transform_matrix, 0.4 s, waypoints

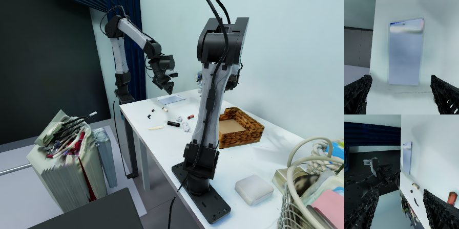R 280 -28 146, -9 90 -43, 1 -43 -90, 72. L 205 200 73, 36 8 -93, 11 -99 -5, 94. Camera -223 -653 437, 42 77 -48, 88 -48 0
right matrix: 0.996 0.014 -0.086 0.280 0.084 -0.433 0.897 -0.028 -0.025 -0.901 -0.433 0.146; gripper: 0.072
left matrix: 0.925 0.110 0.364 0.205 0.085 -0.993 0.084 0.200 0.371 -0.047 -0.928 0.073; gripper: 0.094

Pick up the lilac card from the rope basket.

right gripper: 0.071
left matrix: 0.965 0.078 0.252 0.213 0.074 -0.997 0.028 0.195 0.253 -0.009 -0.967 0.007
